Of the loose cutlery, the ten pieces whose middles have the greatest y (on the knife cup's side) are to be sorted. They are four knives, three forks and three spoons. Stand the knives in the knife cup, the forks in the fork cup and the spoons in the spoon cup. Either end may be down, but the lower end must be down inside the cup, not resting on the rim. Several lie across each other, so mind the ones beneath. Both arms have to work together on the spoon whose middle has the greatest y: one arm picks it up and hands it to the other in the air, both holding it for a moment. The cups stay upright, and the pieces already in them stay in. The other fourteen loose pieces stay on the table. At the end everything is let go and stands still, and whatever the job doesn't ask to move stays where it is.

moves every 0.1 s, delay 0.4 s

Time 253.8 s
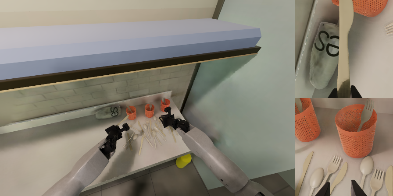C544 R525669367446548569583514554020e609643234 L445667348492551586547578458012e395631208 E500544

R487511469496500498505 L501473532502511517500
R487510471497499498500 L504474532500511517500
R486512470496499498500 L506479530499512518500e498488534
R488514472496499497500 L505477533499512519500e501489535
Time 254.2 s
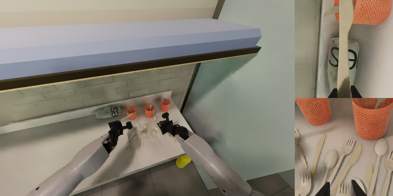C544 R521673355447553566583514554021e609645227 L449662355497550587523585452012e389625219 E500544

R488513473496499498500 L506479532499510517500
R489513475496499498500 L508479531497509516500
R490513477496499498500 L508481530496510517500
R490513479496499498500 L507483531495510517500
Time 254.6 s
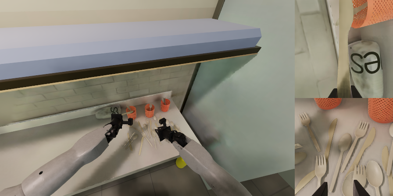C544 R517677344449558563583514554024e608647221 L450657365498552586494585448012e386619232 E500544

R491513480496499498500e502500496 L507482532495510517500
R493513482496499497500e503499498 L508483532494509516500
R493512483496499497500 L509485530493509515500
R497512488497500497500 L510486528492509514500
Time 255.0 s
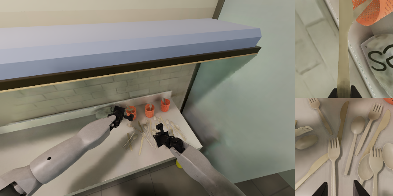C544 R513681337449562560582514555024e607647217 L451653373496556583472579445012e386614243 E500544

R496512490497500498500 L509488526492510513500
R496514489497499498500e504498502 L508490525491510513500
R496514489497499499500e505498503 L507491522491509512500
R498510493 L507491515495506507500
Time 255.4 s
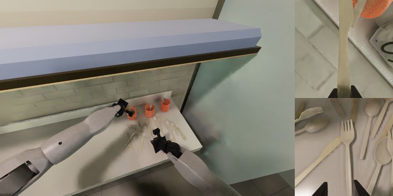C544 R510687329451567556582514556024e607648216 L453651385492565576445560442012e390609258 E500544

R504506501 L508492512495505505500
R502505501 L505497510493506507500
R500506499 L504499510493506507500
R500505499e506497506 L506494509496504504500
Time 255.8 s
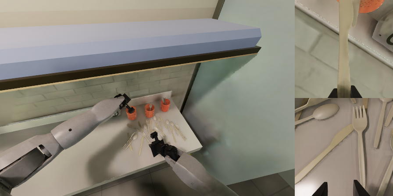C544 R506691324451570552581515557024e607648216 L455649393489573568429542443012e396605269 E500544

R500505499e507497507 L506494508497504503500
R502505500 L506496508496505503500
R503505502 L504498508495504503500
R502504501 L505497507496503502500
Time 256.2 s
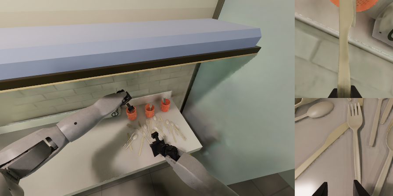C544 R507693325452570553582515556024e607647216 L455650396486578562422530445012e399603274 E500544

R501502501 L506496504
L505497501
L503499499
L502499499
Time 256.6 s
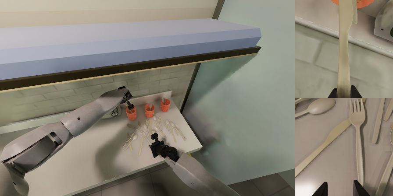C544 R507695324451570552582514556024e609647217 L455649399485580558418523447012e402601278 E500544

hold
R500505505 L502508499
R500509511 L503516499
R499516518 L505528498
R497521520500499500500 L505537498
R496515514 L504532496
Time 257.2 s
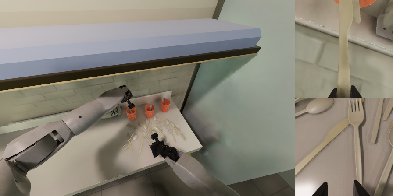C544 R508696325452570553582514556024e608647218 L456649400486581557418522448012e403601279 E500544

R498513509 L504528496
R498515504 L503524499
R499513502 L503516500
R498506499 L502515499
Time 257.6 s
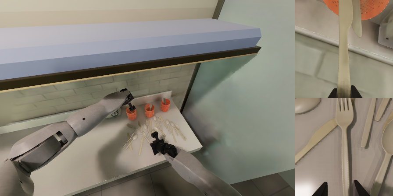C544 R508702330452570552582514556024e607647222 L458656400486580558418523448012e404603279 E500544

L502515499
R498499500 L501515499
R498499500 L502513499
R498499500 L502511499
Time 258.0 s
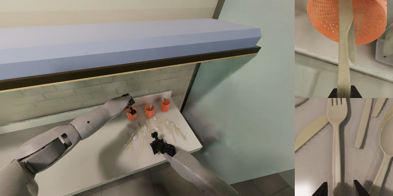C544 R509708333452571552582514556024e605647224 L459666399486581557417522448012e407606278 E500544

L502509499
L502509499
L502509499
L501510499
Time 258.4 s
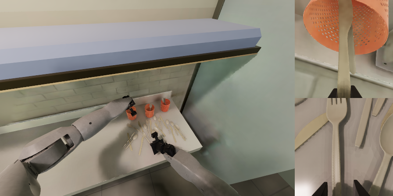C544 R509708333452571552582514556024e605647224 L459670399486581557418523448012e408608278 E500544

L501507499500500500514
L501504499500500501514
L501502499501500500510
hold
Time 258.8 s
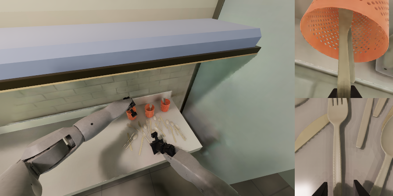C544 R508708333452571552582514556024e605647224 L459673399486581557418523448012e409609278 E500544

hold
hold
hold
hold
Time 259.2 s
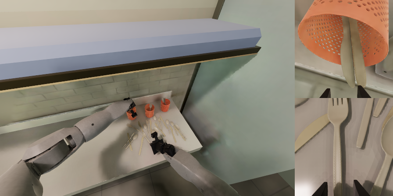C544 R508708333452571552582514556024e605647224 L460674399486581557418522448025e410609278 E500544

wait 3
R499501499
R497501498
R496503497
R496504497
R498506497
R500508498
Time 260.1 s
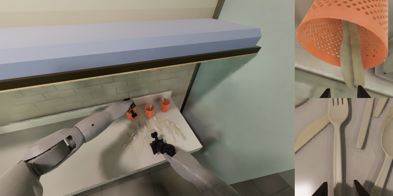C544 R508708333452570552582514556024e605647224 L460675399486581557418523448025e410610278 E500544

R502508499
R501508499
R501506499
R500506498
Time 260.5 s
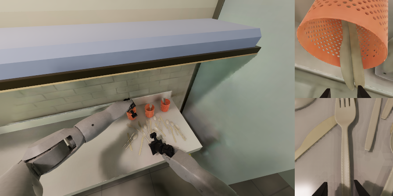C544 R506708332451570553581514556024e604648224 L460675399486581557418523448025e410610278 E500544

R500504499
R501503499
R501502499500500499477
R501502499500500499477
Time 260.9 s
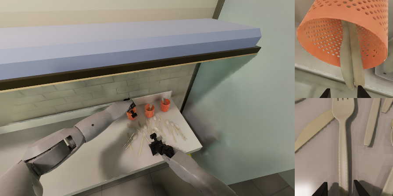C544 R506711332452570553582514556024e603648224 L460675399486581557418523448025e410610278 E500544

R501502499500500500490
R500502499500500500493
R501502499500500500493
R501502499500500499493
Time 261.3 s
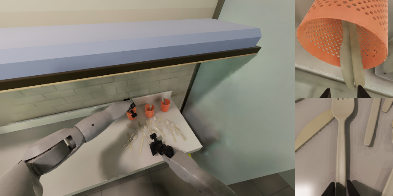C544 R506711332452570553582514556010e603648224 L460675399486581557418523448025e410610278 E500544

R501502499
hold
hold
hold
R500501500499500500506 L501495495500498498500
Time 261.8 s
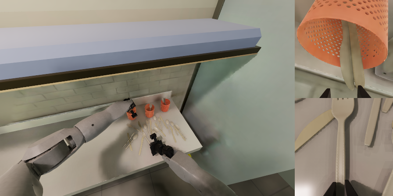C544 R506711332452570553582514556008e603648224 L460675399486581557418523448025e410610278 E500544

L501490490501496496500
R501491500 L502490480502493492500
R502481499 L498489475504489488500
R502469502502498499500 L494496473503489488500
R502460506506496498500 L494503472501490489500
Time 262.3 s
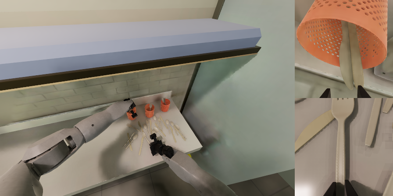C544 R506711332452570553581513556008e603648224 L460675398486581558419524447025e409610277 E500544

R504462508506496497500 L496503477501491491500
R504462512509494494500 L497503475502490489500
R502462514512491492500 L498502472503489486500
R502462516514489491500 L496504468502488485500
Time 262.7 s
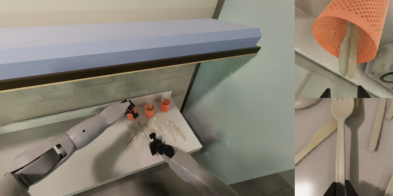C544 R505705330452571552580512558008e605647224 L460669390491579561432539438025e403612269 E500544

R504463519514489490500 L493508466501488485500
R505464521514490489500 L494510466500488485500
R504464522513490490500 L495510466500488485500
R502465523513490490500 L496510467500488485500
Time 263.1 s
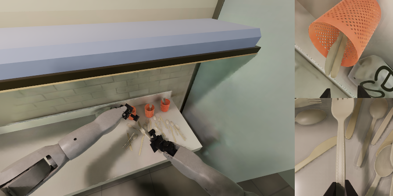C544 R506693334453569556574497567008e611644229 L460669381496578563450553431025e398615260 E500544

R503467524513490489500 L496511466499489484500
R503468525512491488500 L496513466498489484500
R503467526512491488500 L495514466498489485500
R502468528512491487500 L496515466498489485500
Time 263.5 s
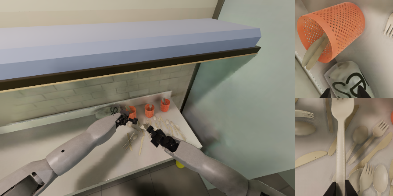C544 R508682340455566560562474574008e617638240 L458671369501576565476563426025e393619247 E500544

R502469528511491487500 L497515465498489484500
R502470530511491487500 L497516466497488483500e506516456
R503471531511491486500 L498517465496488483500e509517454
R504474532510492485500 L499517466496487481500e513518453
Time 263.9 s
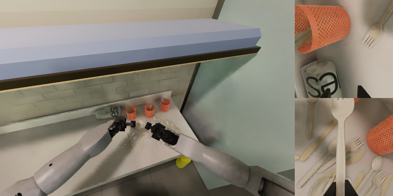C544 R509673348458564565545452576008e621630252 L456673358508575566503566425025e390623234 E500544

R504474532509493485500 L502519463495487480500e515517451
R502474533508492485500 L501521463495487479500e517516452
R501475533508492485500 L501521465495487479500e519516453
R501476534507492484500 L501520469494487480500e521515457
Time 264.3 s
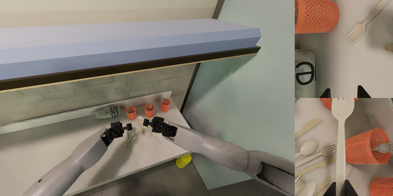C544 R509665356461563568523436573008e623621265 L453676349513574566527562426025e391627220 E500544

R498476533507492484500 L501519472494488481500
R497476532506491484500 L504518476494490482500
R498478532505491484500 L503515480494490483500
R498479532504491484500 L502514485494489483500
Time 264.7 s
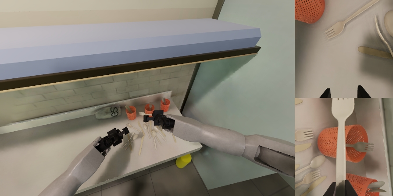C544 R512660367469565570499427568008e623609277 L452682339520573565553548430025e397632205 E500544

R497480532503492484500 L502514487494489483500
R496481531502492484500e480479522 L503515488495492486500
R495483530501491483500e479485518 L502516490496494489500
R495489526499491484500 L502514493498497494500
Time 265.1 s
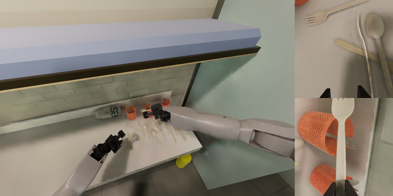C544 R513656378477567570474426562008e619597289 L452687331528572564573527437025e405637193 E500544

R496494523497491484500 L500512496
R495489525497490484500 L500510498
R495486526497490485500e475494512 L500510499
R495487526497490485500e475501509 L500506500
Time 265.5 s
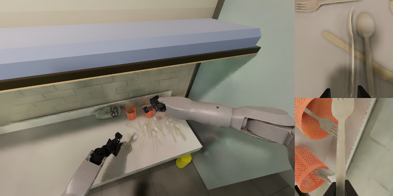C544 R514652390486571569450435557008e612588297 L453692327534570563582510444025e413640187 E500544

R495496519495491487500 L500502501
R497508505494494491500
R494500507496494493500e485506502
R496495510496494493500e484507502
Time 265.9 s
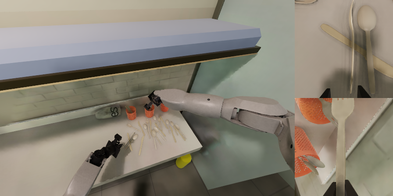C544 R514649400495576565429452551008e603582303 L452695326534570563583509445025e414641186 E500544

R497497511496495493500
R497503503496495494500
R495500503497496496500
R496497506497496496500e489506500
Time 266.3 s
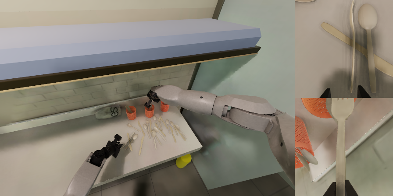C544 R514650405500581559418466547008e596583305 L452696326534570563583509445025e414641186 E500544

R497495509497496496500e487507500
R496498506497496497500
R496504499497498498500
R496502498
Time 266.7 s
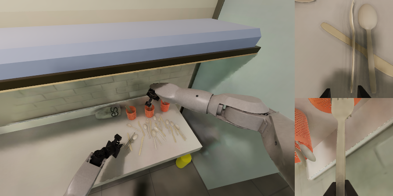C544 R515651407504583555413475543008e592583306 L452696326534570563583509445025e414641186 E500544

R496499498
R497500498
R497500498
R498500498
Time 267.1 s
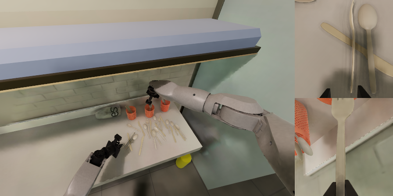C544 R515650410506584553411480541008e588584307 L452696326534570563583509445025e414641186 E500544

R498500498
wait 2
R499508499 L504504503500500500496
R498517499 L507509506
R496529497 L511517509500503500495
R495537497 L513519513500506500500
R497530497e491521492 L506514511500505501500
R497526497e491521492 L501511509
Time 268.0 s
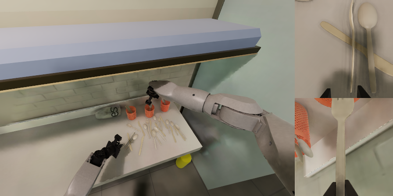C544 R514652410505585553411480541008e588585306 L452697326534570563583509445023e414641187 E500544

R497525497 L500513504
R499519499 L501510502
R498515499 L499505502
R498514500 L501500502
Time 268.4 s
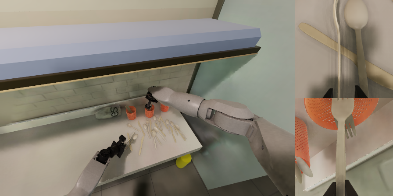C544 R513663409505585552411480541008e584591305 L458705329538571560580508440020e416643192 E500544

R498513500 L501498502
R498512499 L501497502
R499509500 L501498501
R499508501e496508496
